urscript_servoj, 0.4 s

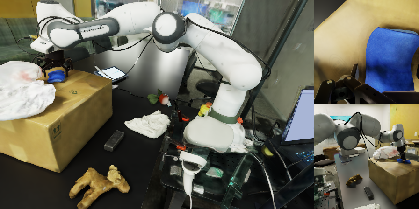R joints -6 65 28 -47 -32 117 -126, 841 77 275, 20 -6 -98, -58 -81 -7, 90. Camera 185 661 647, 16 -84 -52, -95 -28 16
servoj([-0.0981, 1.1272, 0.4826, -0.8168, -0.5668, 2.0469, -2.2052])
rq_move(1)

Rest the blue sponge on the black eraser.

servoj([-0.1014, 1.1254, 0.4840, -0.8210, -0.5694, 2.0494, -2.2138])
rq_move(125)
